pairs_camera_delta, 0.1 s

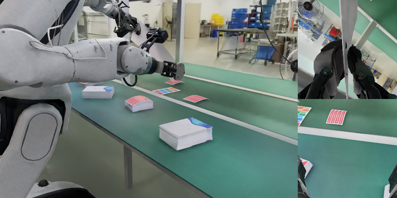R 76 -104 891, 62 4 78, 76 21 -62, 120. L -53 -342 1263, 71 51 49, -70 41 59, 2. Camera 370, 0 -95 -31

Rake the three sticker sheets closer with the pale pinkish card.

L: position x=+12 y=+7 z=+3 rotation rx=-4.2 ry=-4.2 rz=-4.9 grip=-2
